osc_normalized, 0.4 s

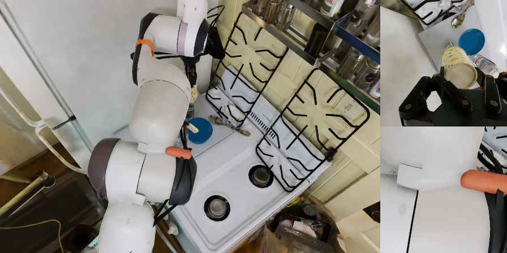R 609 332 303, -2 1 -100, -63 -78 0, 64. Camera 94 -134 1108, 39 34 -85, 67 -74 1

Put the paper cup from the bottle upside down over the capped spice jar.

[0.017, 0.011, -0.175, 0.001, 0.003, -0.005, -0.47]
